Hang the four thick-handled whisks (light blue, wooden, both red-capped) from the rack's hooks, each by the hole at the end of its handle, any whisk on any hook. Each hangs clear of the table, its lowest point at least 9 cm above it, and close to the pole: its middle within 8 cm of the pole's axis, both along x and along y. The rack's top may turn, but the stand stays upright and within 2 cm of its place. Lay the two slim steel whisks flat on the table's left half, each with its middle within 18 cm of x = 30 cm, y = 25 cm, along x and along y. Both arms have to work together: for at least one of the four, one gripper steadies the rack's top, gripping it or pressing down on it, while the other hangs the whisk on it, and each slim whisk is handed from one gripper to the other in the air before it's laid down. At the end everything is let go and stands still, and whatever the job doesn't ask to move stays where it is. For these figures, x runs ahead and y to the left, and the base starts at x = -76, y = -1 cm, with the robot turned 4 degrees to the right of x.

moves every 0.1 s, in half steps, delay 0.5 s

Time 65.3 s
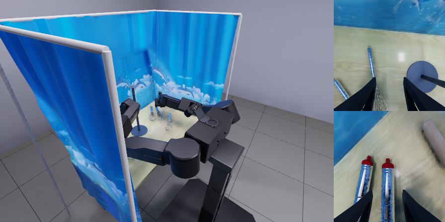C533 R476701572469582548595521524045e556661516 L419661473454585527549499587043e432623392

L515432503504512515500
L523438499503514510500
L531428503503518510500
L518436500505512509500
L518438500505510506500
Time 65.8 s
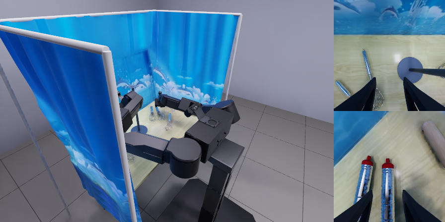C533 R476701572469582548595521524045e556661516 L426645476455581536559497581043e433611391

L527434501504514505500e511442486
L532412505508518509500e517428483
L517420502507512515500
L518442503505510509500
L523446509502516506500
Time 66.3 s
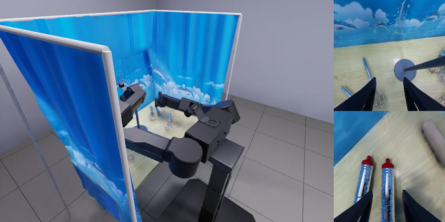C533 R476701572469582548595521524045e556661516 L431635478455579542567499575043e434601390

L526430513506518508500
L520416530513520510500
L515430550512524508500e514472507
L506454542507516505500e513478510
L489460540509510508500
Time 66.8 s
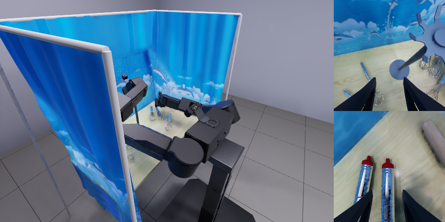C533 R476701572469582548595521524045e556661516 L438622480458576549576499565043e437592389

L484470544509512508500
L484480544508512504500
L485494535504508502500
L488500520
L491496518504504502500
